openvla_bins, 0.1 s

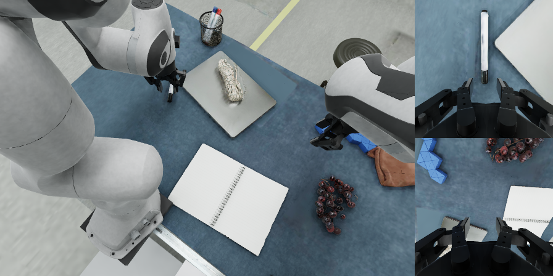R 278 -13 655, -24 29 93, -43 82 -37, 46. L -131 -167 884, 0 42 91, 100 7 -4, 40. Camera 802, -1 -41 -91

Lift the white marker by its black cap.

128 129 128 128 128 128 137 128 129 129 128 128 128 121
